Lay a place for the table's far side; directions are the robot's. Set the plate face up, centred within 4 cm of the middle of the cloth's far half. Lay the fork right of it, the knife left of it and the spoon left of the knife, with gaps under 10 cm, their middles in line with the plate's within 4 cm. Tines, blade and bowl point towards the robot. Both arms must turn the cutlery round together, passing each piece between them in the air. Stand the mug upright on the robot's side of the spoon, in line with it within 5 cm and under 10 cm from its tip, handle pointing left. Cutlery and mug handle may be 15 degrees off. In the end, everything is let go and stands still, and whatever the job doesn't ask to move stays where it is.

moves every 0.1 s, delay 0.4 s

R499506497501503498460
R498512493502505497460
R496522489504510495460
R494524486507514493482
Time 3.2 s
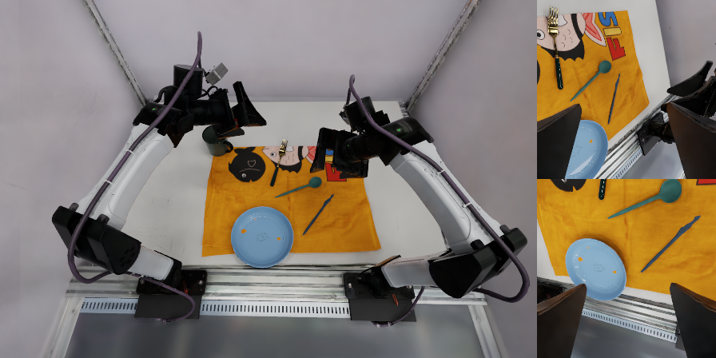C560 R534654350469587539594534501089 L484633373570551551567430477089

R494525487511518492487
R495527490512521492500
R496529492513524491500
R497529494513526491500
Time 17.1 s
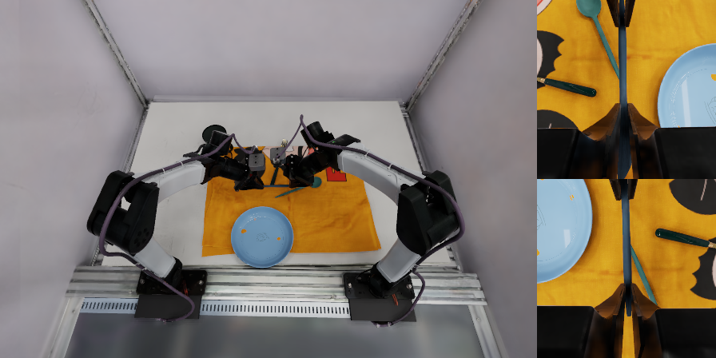C560 R510687356436576500502501600006 L491688356588548499501498400009

R500501498
R500501498
R500501497
R500501498
R500501498
R500501498
R500501498
R500501498
R500501498
R500501498
R500501498
hold
R500501499499499500540
R500501499500499500540
R500501500500500500540
R500500503502500500511
R500501504502500500507 L499502499
R500500504 L499502499
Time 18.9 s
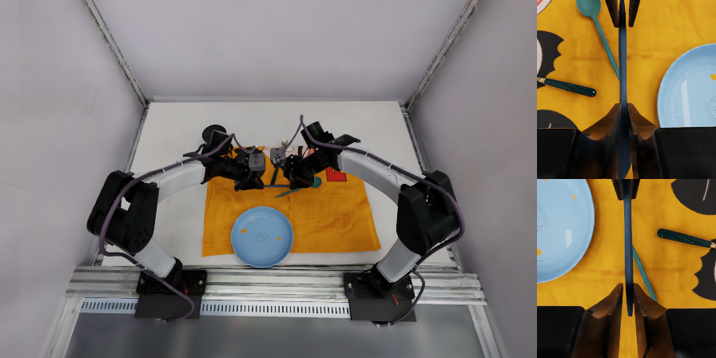C560 R510687355435576499502503600027 L491687356588548499500498400009

R500500504 L499502499
R500500504 L500502499
R500500504 L500502498
R500500503 L499502498
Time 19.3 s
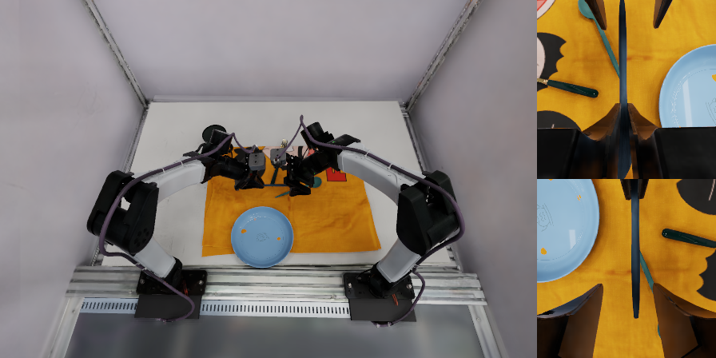C560 R510687354435576498501504600053 L491687356588548500500499400009

R500500503 L499503498
R507496502 L494503498
R513492501 L489503498
R520487501 L479503498
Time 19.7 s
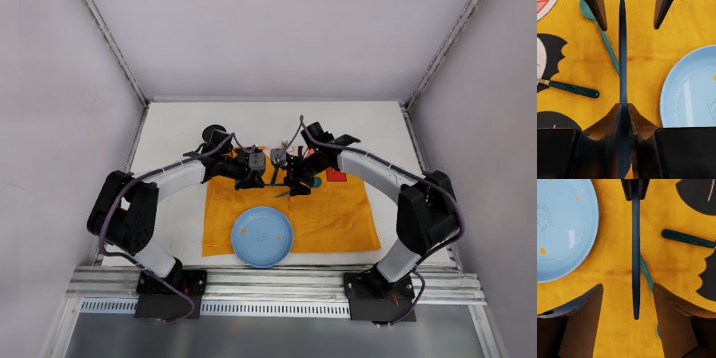C560 R510687355435576498501503600053 L492687356588548500500499400009

R524483498 L469502496
R523477496 L469502498497495500492
R521472496 L474500498497491499492
R519471499501499503500 L486498500497485498492
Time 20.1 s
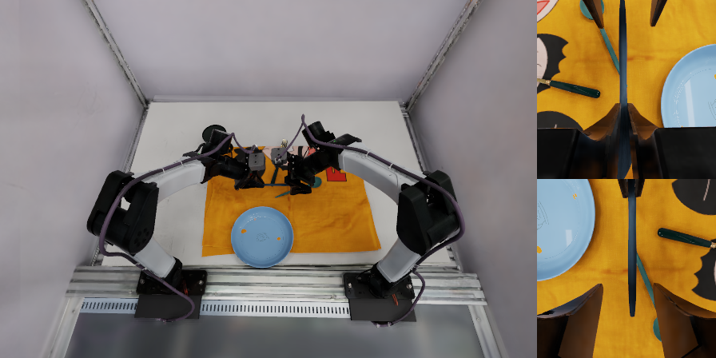C560 R511687356435576499501502600053 L491687357588548501500501400009

R518471502501499503500 L494494508499480497492
R518473505501499504500 L498493517501475498492
R517474505501498504500 L500492523501471498492
R517477507501498505500 L500492526502469498492
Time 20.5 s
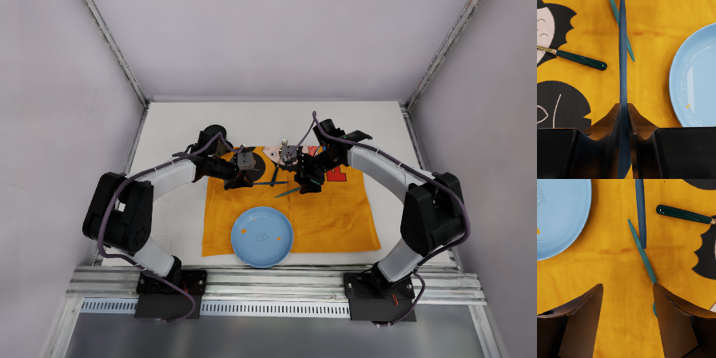C560 R519686356437578499503503600053 L482690358587550506507499400009

R516479507501498505500 L502491526502469498492
R516483508500498505500 L502491526502468498492
R515486509499497504500 L501490527502468497492
R515488510498497504500 L500490527503467497492
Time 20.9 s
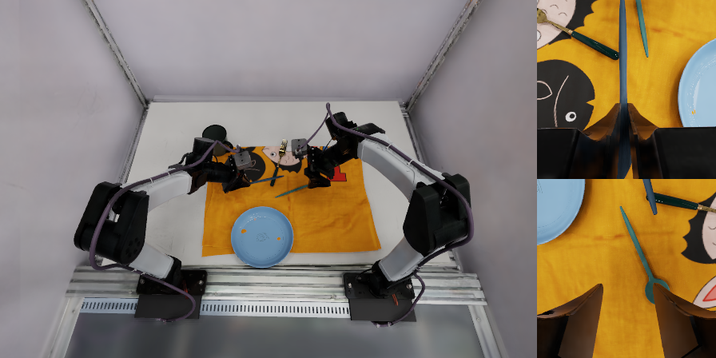C560 R525681360436576500503502600053 L479691361583550524529498404009

R515490509497498504500 L499491527503467497492
R515490508497498504500 L498492527504466497492
R514490507497498504500 L497494526503466497492
R513489507498498505500 L496499525503466497492
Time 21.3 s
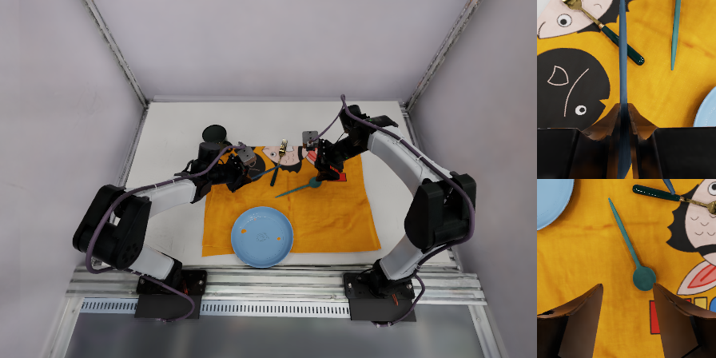C560 R531678364433574502503500600053 L480693366573552544553499415009

R512490506498498505500 L495504524502466498492
R510490504498498504500 L494506523502465498492
R507490503497498504500 L495504523503465497492
R505491501497498504500 L495500524504465496492
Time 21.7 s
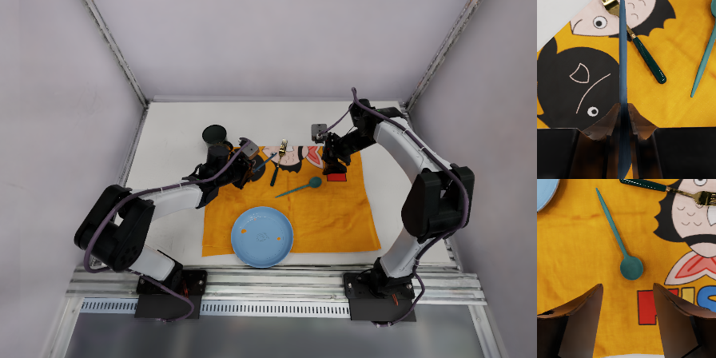C560 R536677370432573502503500600053 L481692372558550564573501432009

R505491500497499504500 L497496525506465496492
R504492499497499504500 L497495524507465495492
R503491499497499504500 L497497521507464496492
R502491499497499503500 L496501517506469496492
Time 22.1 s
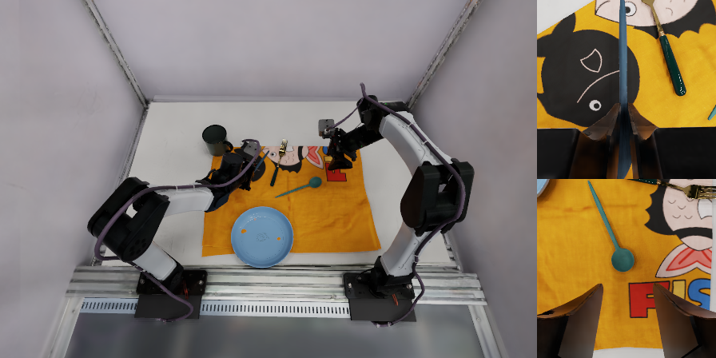C560 R540676373431572502502499600053 L480698375538554575589502454009

R501491499497500503500 L494504514506473496492
R500492497497500503500 L492502509504480497492
R501492497497500503500 L494502507504486498492
R501492498497500503500 L498499507504491497492
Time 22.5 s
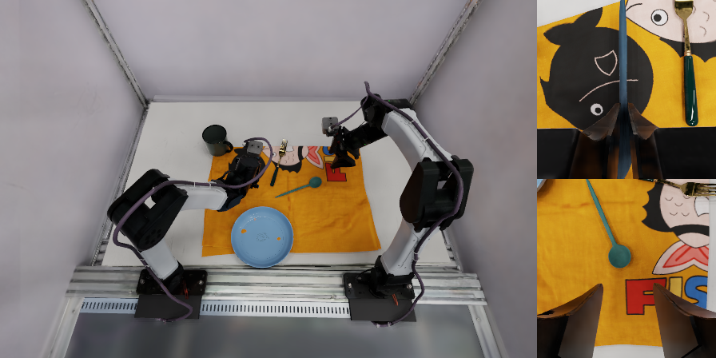C560 R542676374430571501501499600053 L480701379515552584598503480009

R501492498497500503500 L501498506504494498492
R501492498497500503500 L502499506504495497492
R501492498497500503500 L502499506504495497492
R500492498497500503500 L503497506504496497492
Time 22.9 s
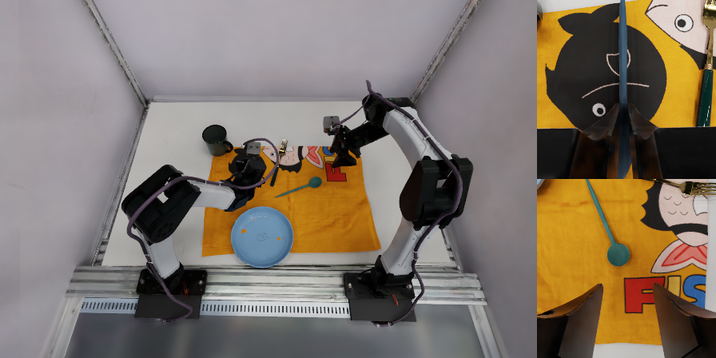C560 R543676375430571501501499600053 L478705380502551586600503495009

R500492498497500503500 L502499505504496497492
R500492498497500503500 L502500505504496498492
R500492498497500503500 L501500505504496498492
R500492497497501503500 L501499504504496498492
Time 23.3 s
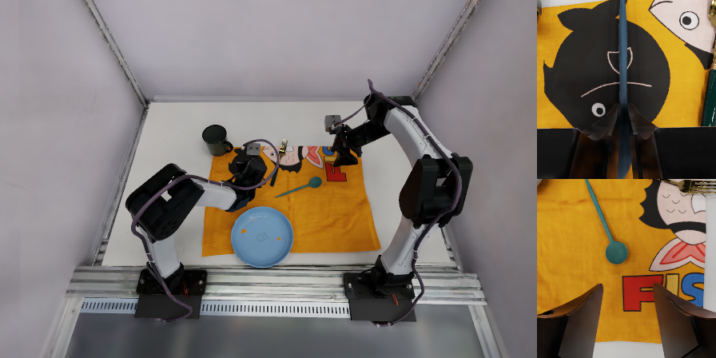C560 R544676376429571501501499600053 L478707380501551586600503496009

R499492496497501503500 L500497503504496498492
R498492496497501503500 L500497503503496498492
R498492495497500503500 L499497502503496499492
R498492495497500503500 L499498502502496499492
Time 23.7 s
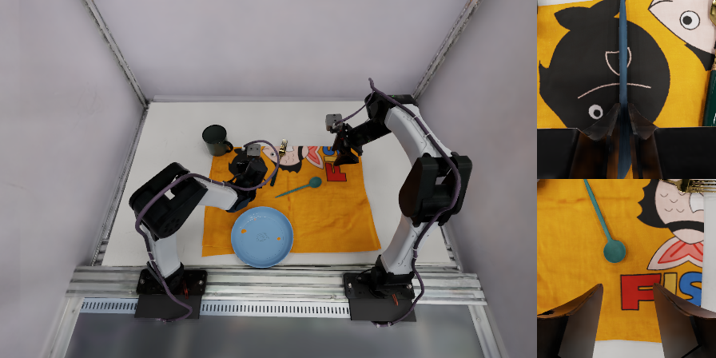C560 R545676377429571501501499600053 L479708381501551586600503497009

R498493496498500503500 L499498502502497499492
R498496497 L500498501
R499499498 L500498501
hold
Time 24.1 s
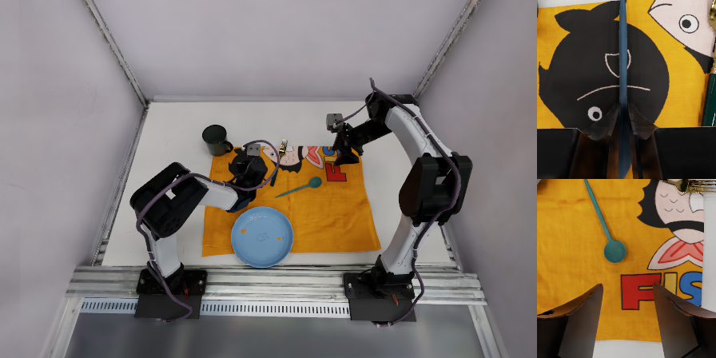C560 R545675376429570501501500600053 L479708381501550587600502498009

hold
hold
hold
L500500500500500500522
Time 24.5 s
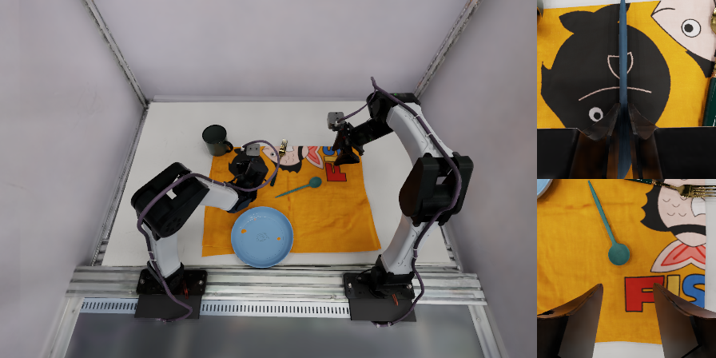C560 R545674375427568499501502600053 L479707382499548588600501500009

L501500500500500500522
L500500500500500500520
hold
hold
hold
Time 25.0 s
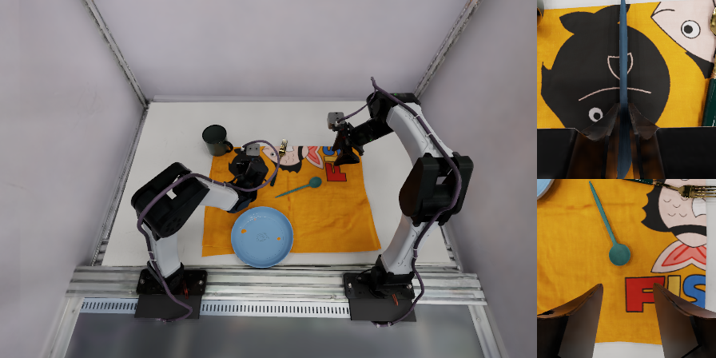C560 R545674375427568499501502600053 L479707382499548588600501500019

hold
L500486500
L500473500
L500466500
L502459501
L510456499501503499500
L516460495499506500500
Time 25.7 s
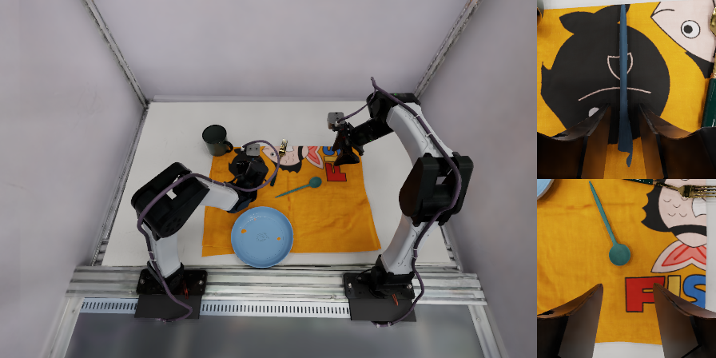C560 R545674375427568499501502600053 L478707381499549587600502500029

L527470489497510501500
L535477485496513502500
L539490483495515502500
L537500483495515502500
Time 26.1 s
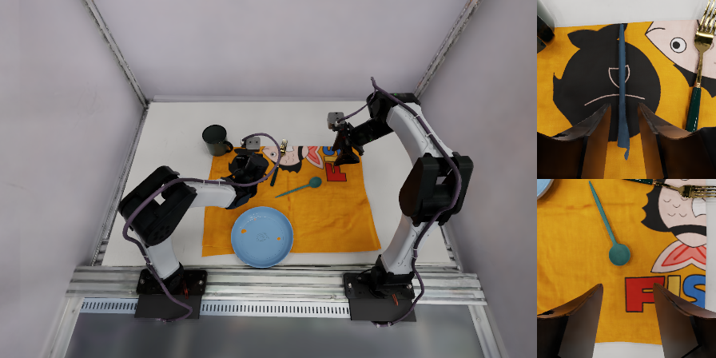C560 R545674375427568499501502600053 L481697382501547588600500499029

L527504487496512502500
L518513491496511503500
L513518494496510503500
L511516497497509503500
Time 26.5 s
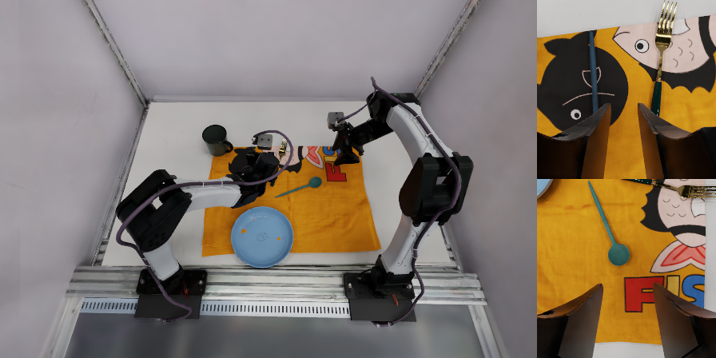C560 R545674376427568499501501600053 L490692379509548587599499490029

L509514498498508502500
L507512498499508501500
L506508498499507500500
L504510498499507501500
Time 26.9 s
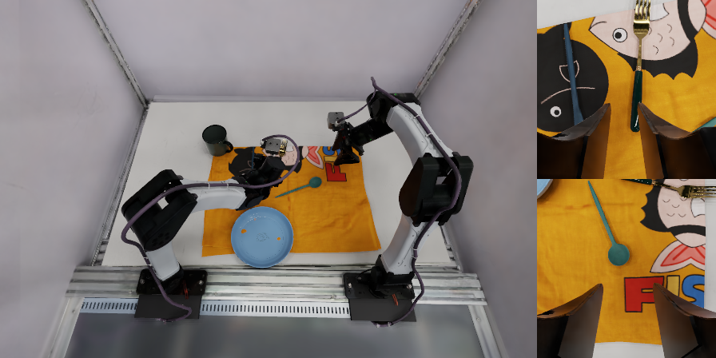C560 R545674376427568500501501600053 L495695376515551585598500483029

L502512498499506501500
L500511498499505502500
L499512498498504502500
L499511499499504502500
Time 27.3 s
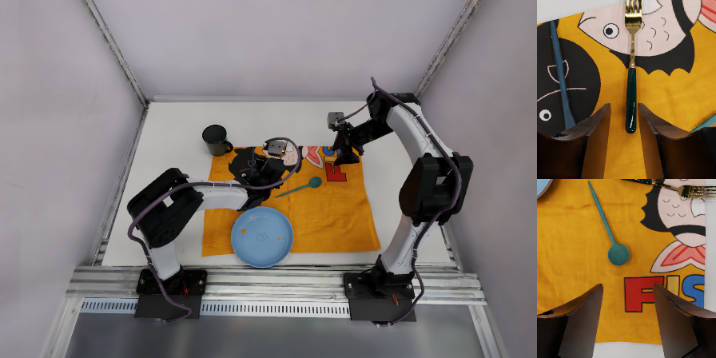C560 R545674376427568500501501600053 L498698376518551584598500479029

L499510499499503501500
L499509499499503501500
L499507499499503501500
L499504499499503501500
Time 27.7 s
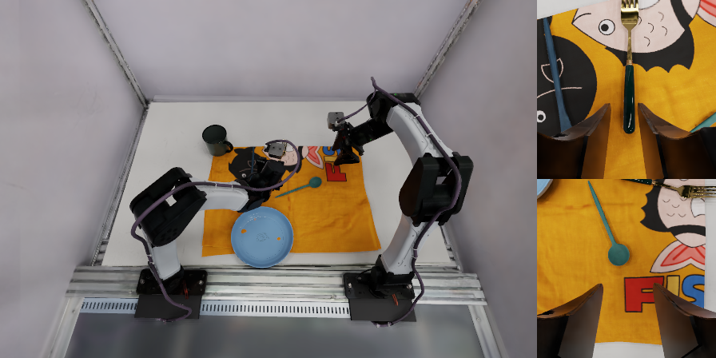C560 R545674376427568500501501600053 L498700376519552583597500477029

L499505499499503502500
L498505498498503502500
L498505498498503502500
L499504498
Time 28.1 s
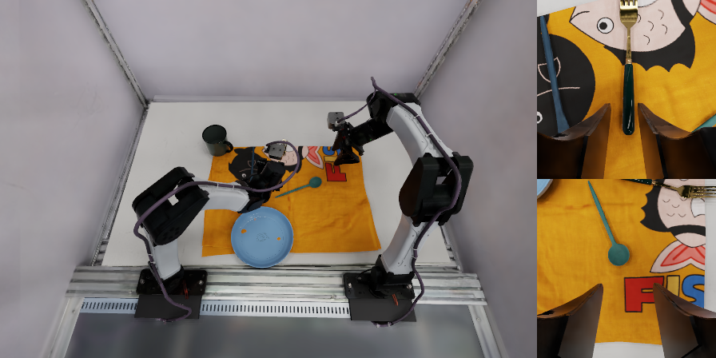C560 R545674376427568500501501600053 L498701376520551584597500477029

L499502499
hold
L498501500
L498501501
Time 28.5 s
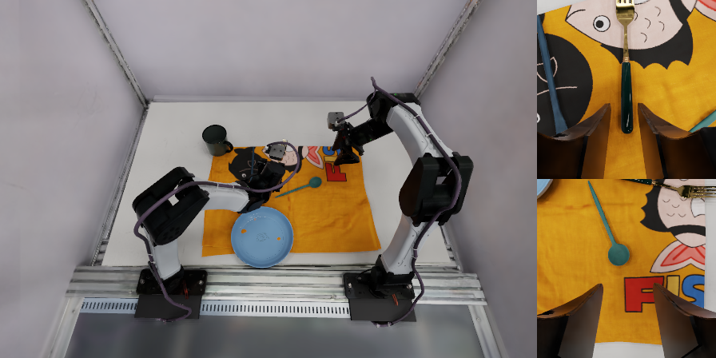C560 R545674376427568500501501600053 L499702375522552582597501474029

L498501501
L498500501
hold
hold
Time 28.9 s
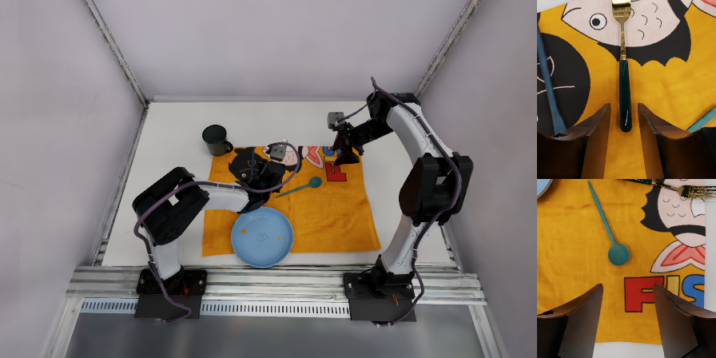C560 R545674376427568500501501600053 L499702375523553582596501473029

hold
R500499500 L500507499
R499497501 L501513499500498500500
R499496501 L502519499
R498495501 L502521499
R498495499 L502511501503498497500
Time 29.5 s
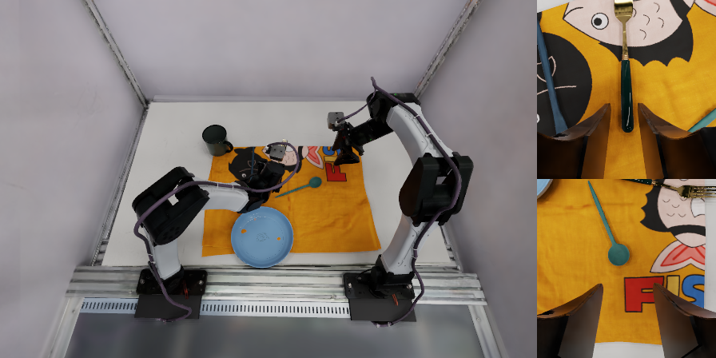C560 R545674376427568500501501600053 L498702375522553582596501473029

R498496497 L502504501503498497500
R497496496497500500500 L500504499
R497496495496500500500 L500504498
R496494496496500500500 L499504498
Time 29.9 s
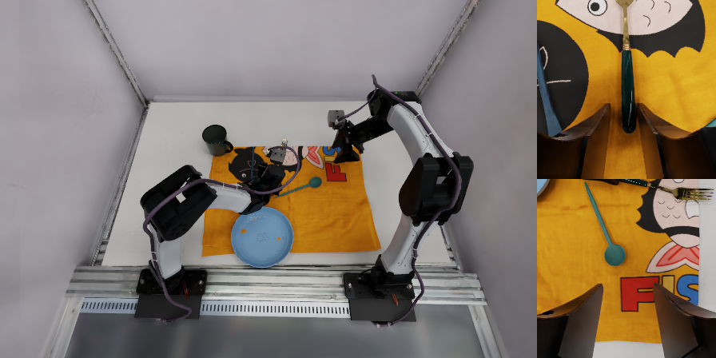C560 R544672377427568501501499600053 L498708375521555581596503473029

R495493496496500500500 L499504498
R494493495496501500500 L498504499
R494493495496501500500 L498504498
R494492495496501499500 L498504498
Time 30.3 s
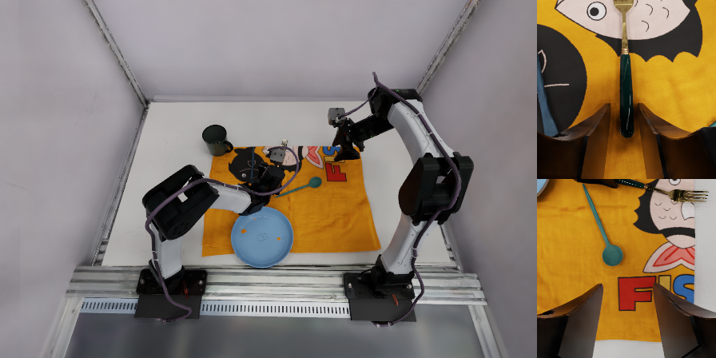C560 R544671378427568502501498600053 L499708375522553582596501474029

R493491495496500499500 L499504497
R492492495496500499500 L499504497499500502470
R491493494495500500500 L499504497499500502470
R489495493494500500500 L498504498498501502482
